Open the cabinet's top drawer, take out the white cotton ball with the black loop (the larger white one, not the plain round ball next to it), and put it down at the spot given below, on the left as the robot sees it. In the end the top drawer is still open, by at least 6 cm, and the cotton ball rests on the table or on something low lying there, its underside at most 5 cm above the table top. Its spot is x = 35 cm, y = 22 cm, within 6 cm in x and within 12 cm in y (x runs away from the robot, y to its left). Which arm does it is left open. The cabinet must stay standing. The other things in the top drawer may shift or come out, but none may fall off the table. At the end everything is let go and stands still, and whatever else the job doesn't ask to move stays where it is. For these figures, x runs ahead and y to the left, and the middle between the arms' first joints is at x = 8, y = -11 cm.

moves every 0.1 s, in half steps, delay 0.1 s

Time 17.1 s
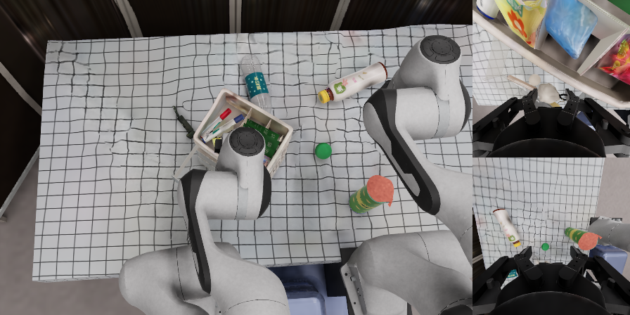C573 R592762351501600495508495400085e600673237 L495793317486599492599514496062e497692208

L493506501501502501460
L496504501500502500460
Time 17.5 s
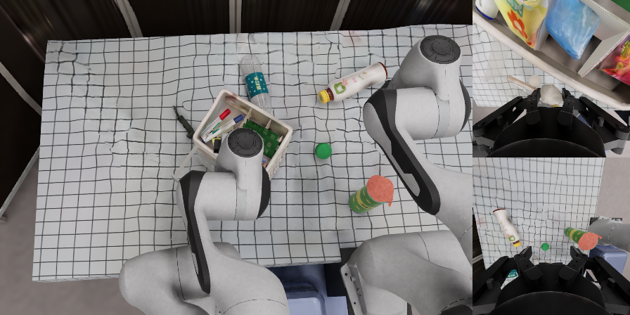C573 R592762351501600495508495400085e600673237 L495794317486599493599513496043e497692208

L492504497500500503471
L492504497500500503472
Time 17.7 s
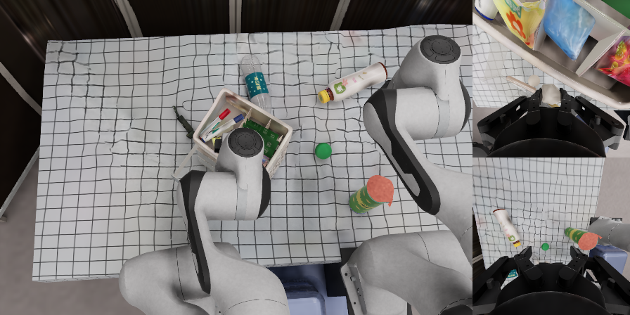C573 R592762351501600495508495400085e600673237 L495793318487599493599513495037e497692208

L492504497500500503472
L492504497500500503472
L492504497
L492504497
L492504497
L492504497
L489492494
L486480491
L485450490
L483420488
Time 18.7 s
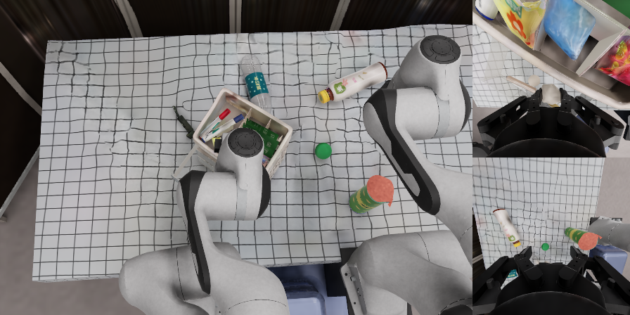C573 R592762351501600495508495400085e600673237 L494793317486599493599513495037e497693208

L489402488e510566449
L495394491e515568451
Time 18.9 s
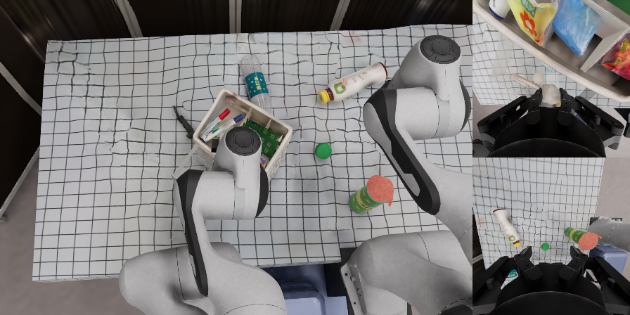C573 R592762351501600495508495400085e600673237 L493788316486599492599513496036e497696205

L497412491
L496434493
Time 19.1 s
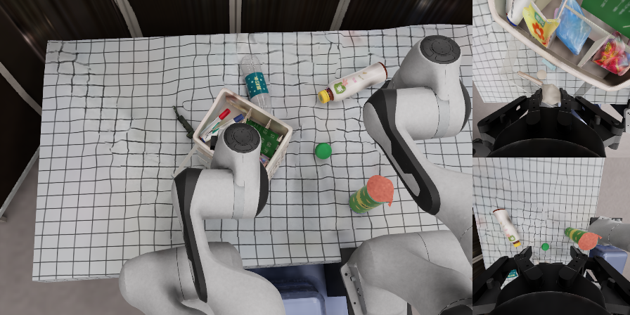C573 R592762351501600495508495400085e600673237 L493783316486599493599513496036e498699203

L497454491
L497468491
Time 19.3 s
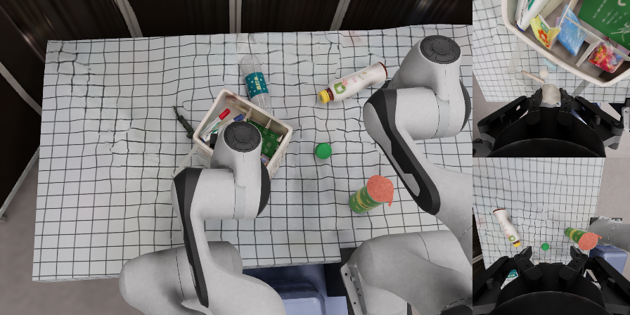C573 R592762351501600495508495400085e600673237 L492781316486599493599514496036e498701202

L499472490
L500474492
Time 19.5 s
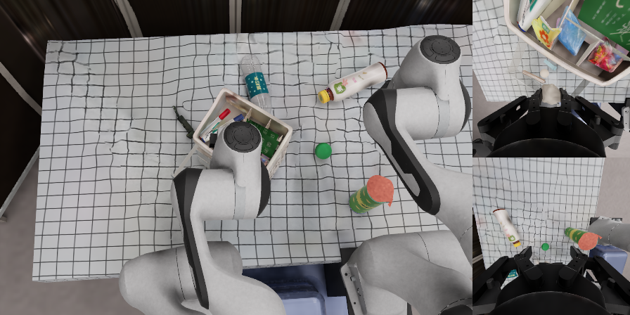C573 R592762351501600495508495400085e600673237 L492780316486599494599514496036e498702201

L500474492
L500476494
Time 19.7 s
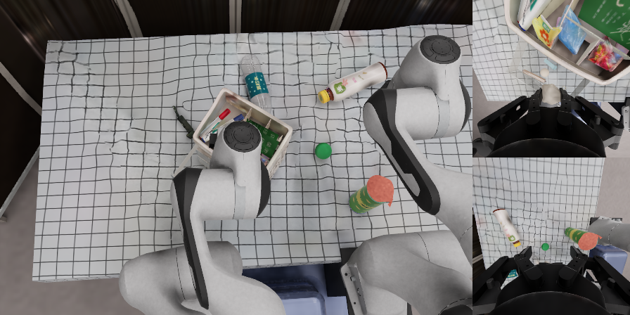C573 R592762351501600495508495400085e600673237 L492779316486599493599514496036e498702201

L500484497
L500492497
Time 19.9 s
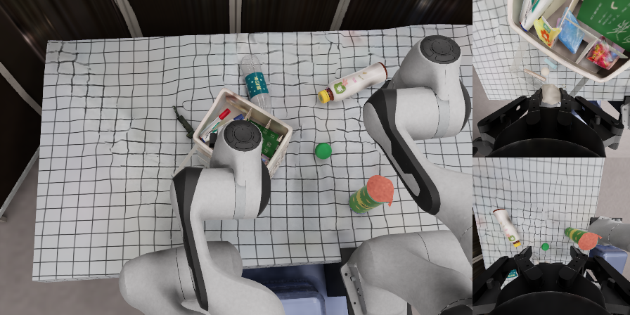C573 R592762351501600495508495400085e600673237 L492778316486599493599514495036e498703201

hold
hold
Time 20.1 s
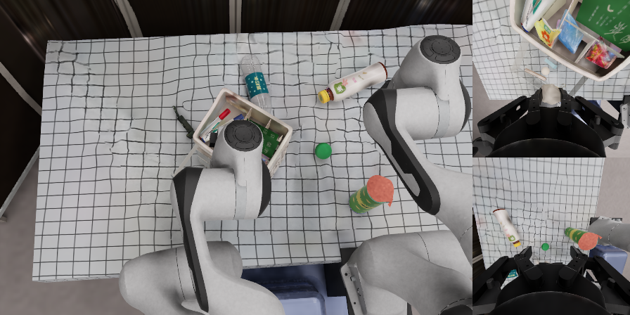C573 R592762351501600495508495400085e600673237 L492777315486599493599514495036e498703200

hold
hold
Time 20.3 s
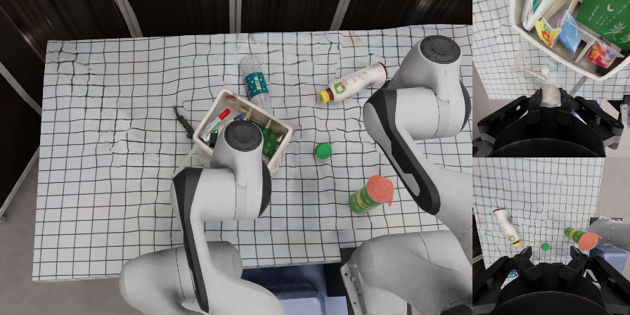C573 R592762351501600495508495400085e600673237 L492777315485599493599514496036e498703200

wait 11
L485498511499500496490
L470494520499500493490
L433484543499500484490
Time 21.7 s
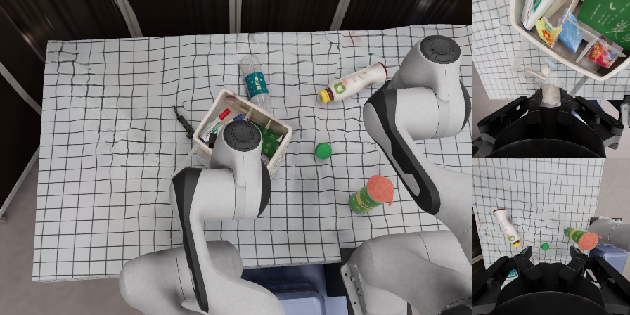C573 R592762351501600495508495400085e600673237 L491777315486599493599514495036e499703200

L403478563499498479490
L383474576497498473490
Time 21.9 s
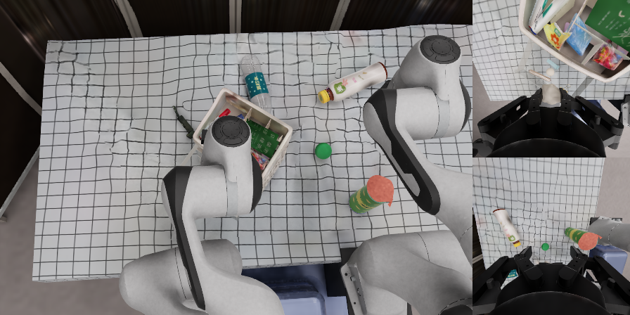C573 R592762351501600495508495400085e600673237 L484775319490599493599510495036e502700204

L377472582495498472490
L382476585494498470490
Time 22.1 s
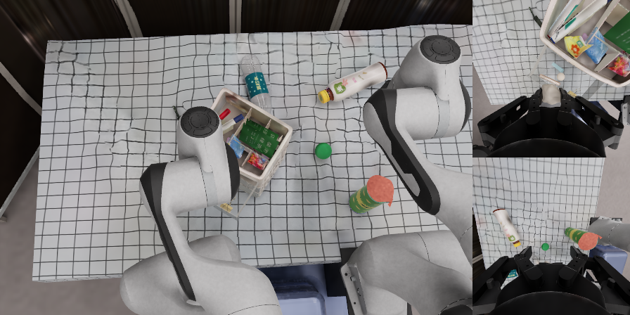C573 R592762351501600495508495400085e600673237 L477773322494600493600505495036e505696210

L388482585494498470490
L398506576494498476490
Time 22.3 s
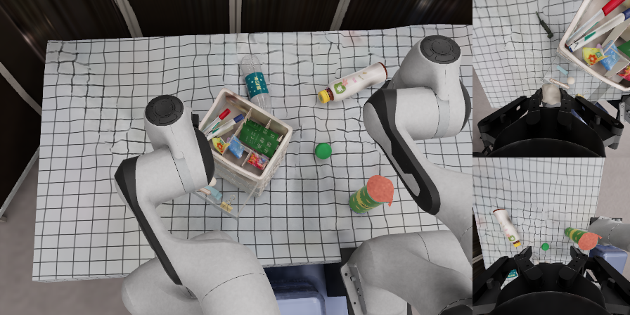C573 R592762351501600495508495400085e600673237 L467772327501600493600499496036e506687220

L404526567494500479490
L415558552493500484490
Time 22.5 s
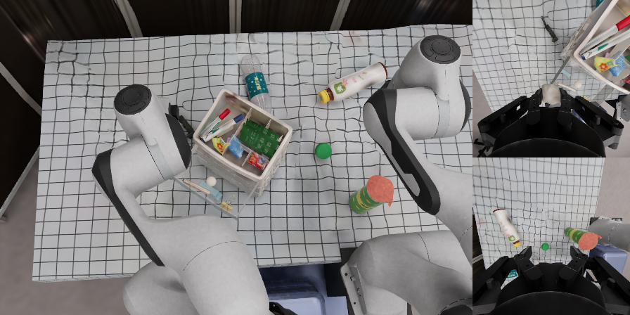C573 R592762351501600495508495400085e600673237 L459772331507599492600493497036e503680230

L422580540493502490490
L434608523494502497490
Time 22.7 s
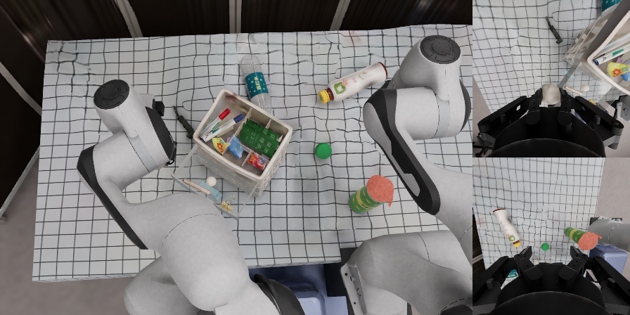C573 R592762351501600495508495400085e600673237 L452776334510599491599489497036e499674239

L443630509
L451650497496500504490
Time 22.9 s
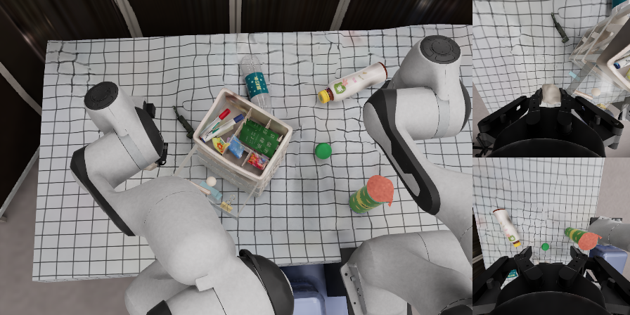C573 R592762351501600495508495400085e600673237 L446784335511599490599489497036e494670247

L452662487496500507490
L459662486497500508490
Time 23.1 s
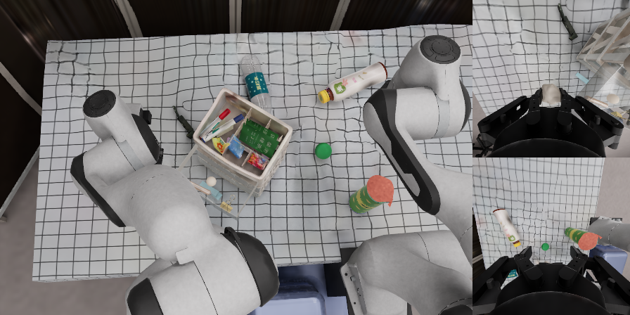C573 R592762351501600495508495400085e600673237 L442794334510599489599490498036e488667255

L469656490498500507490
L483638499
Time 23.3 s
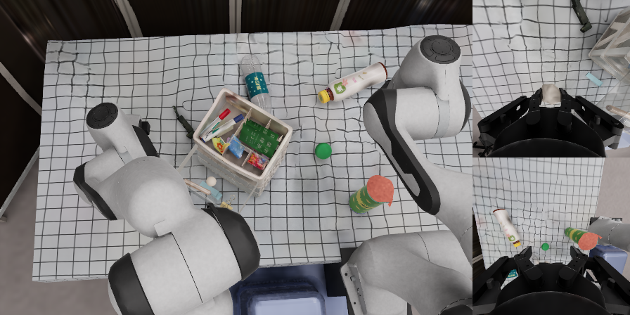C573 R592762351501600495508495400085e600673237 L439806331507599488600492497036e481666264

L494622508
L502592517
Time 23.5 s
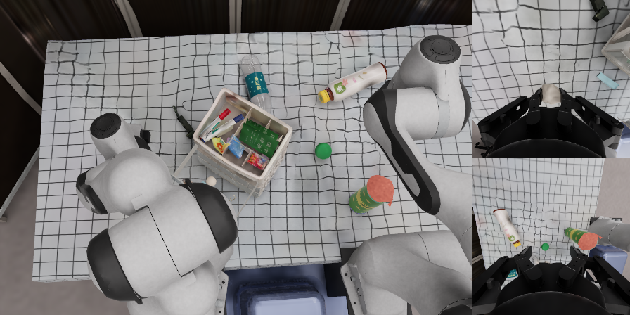C573 R592762351501600495508495400085e600673237 L437816329506599487600493495036e473666273

L503566521
L503542524
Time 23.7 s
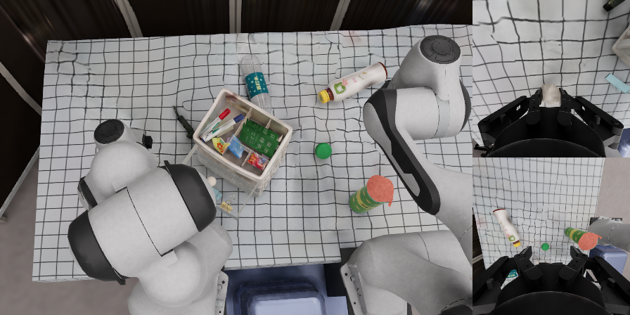C573 R592762351501600495508495400085e600673237 L437823329506599486600493495036e466667279

L499526525503494500490
L498514524504494502490
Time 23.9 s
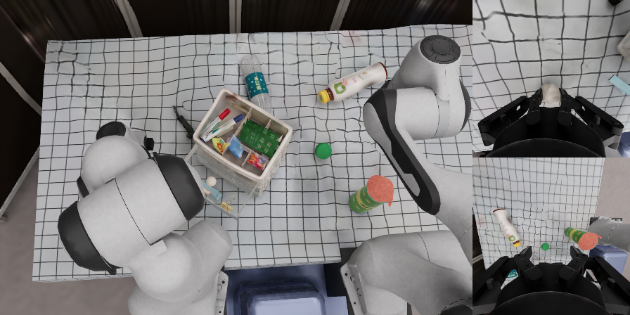C573 R592762351501600495508495400085e600673237 L438826329507599486600492495036e462668283

L496506523503494503490
L496502520503494503490
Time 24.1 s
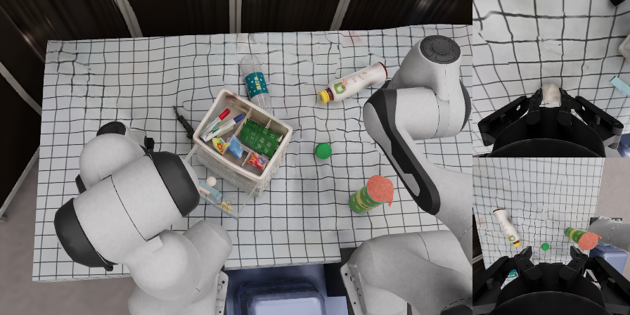C573 R592762351501600495508495400085e600673237 L438827329507599486600492495036e461669284

L496502520503494503490
L498502518503494503490
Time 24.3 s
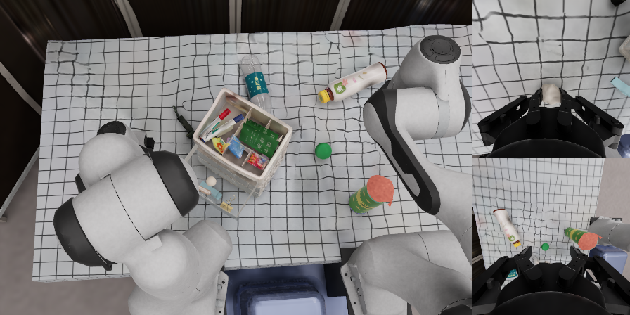C573 R592762351501600495508495400085e600673237 L438828330507599486600492495036e461669284

L498502518503494503490
L498502515
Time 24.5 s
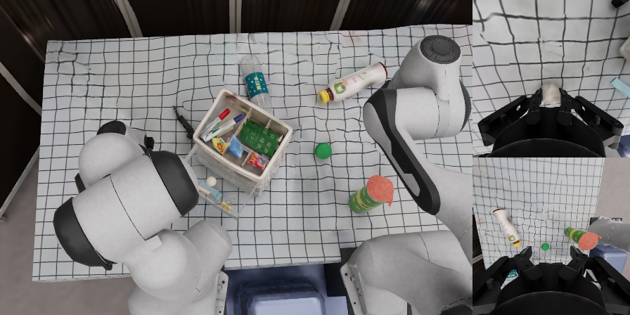C573 R592762351501600495508495400085e600673237 L437827330507599487600493496036e460669284

L500502511
L501502507
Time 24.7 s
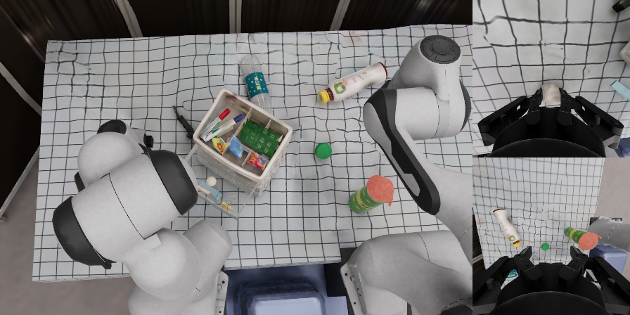C573 R592762351501600495508495400085e600673237 L437828331506599487600493497036e460669285

hold
hold
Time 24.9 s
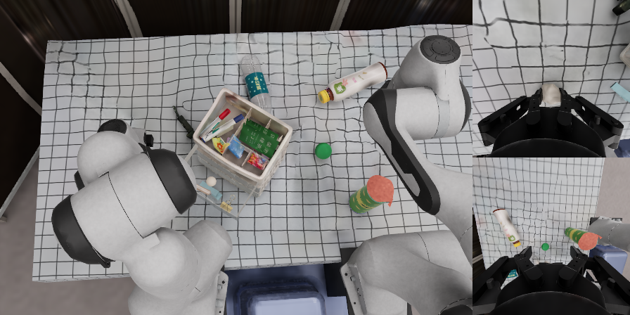C573 R592762351501600495508495400085e600673237 L437828332506599487600493498036e460669285

hold
L500498497500500500528
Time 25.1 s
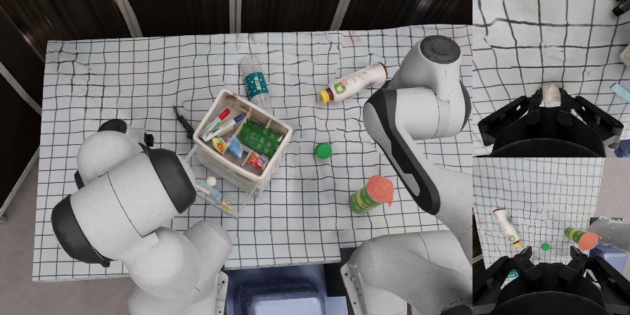C573 R592762351501600495508495400085e600673237 L437828332506599487600493498036e460669285

L500498497500500500529
L500498497500502500528
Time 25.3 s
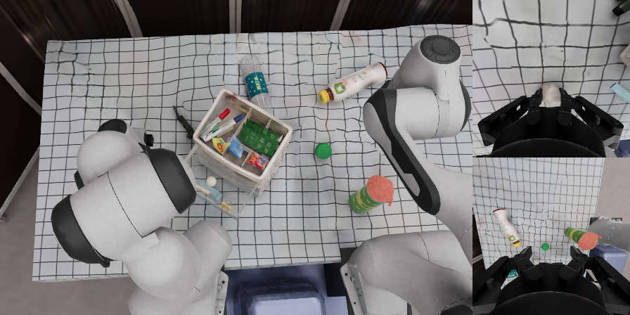C573 R592762351501600495508495400085e600673237 L437828332506599488600493498040e459669285

L500498497500502500520
L500498497500502500510
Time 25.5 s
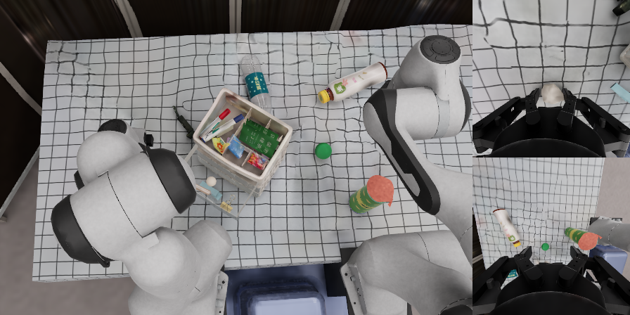C573 R592762351501600495508495400085e600673237 L437828332506599488600493498058e459669285

hold
hold
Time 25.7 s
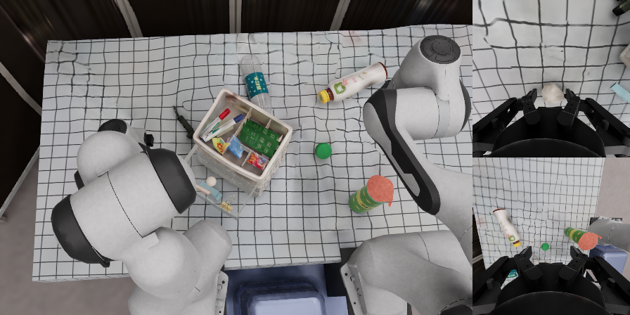C573 R592762351501600495508495400085e600673237 L437828332506599488600493498064e459669285

hold
hold
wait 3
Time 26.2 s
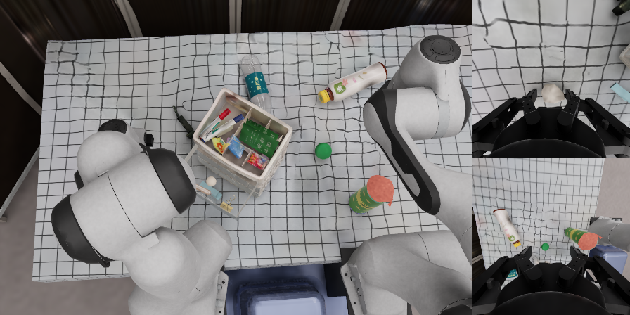C573 R592762351501600495508495400085e600673237 L437828332506599488600493497064e459669285

hold
L500476497
